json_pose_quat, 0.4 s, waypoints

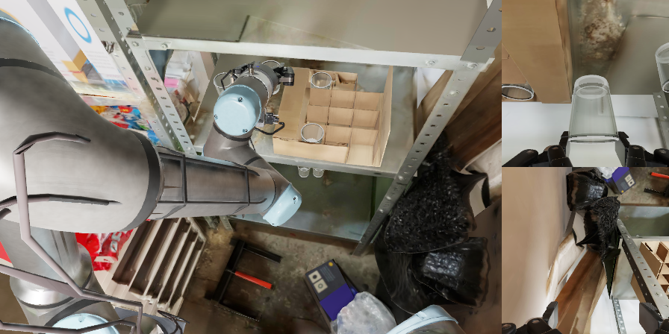R 376 -370 425, 50 0 -87, 0 100 0, 87. L 664 138 159, 86 0 -51, 0 100 0, 53. Camera 72 -1 751, 46 19 -87, 20 -97 -11
{"right": {"position": [0.376, -0.370, 0.425], "rotation": [0.258, 0.001, 0.966, 0.000], "gripper": 0.087}, "left": {"position": [0.664, 0.138, 0.159], "rotation": [0.496, 0.003, 0.868, 0.000], "gripper": 0.053}}

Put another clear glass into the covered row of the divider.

{"right": {"gripper": 0.088}, "left": {"position": [0.662, 0.053, 0.165], "rotation": [0.501, 0.006, 0.865, -0.002], "gripper": 0.014}}
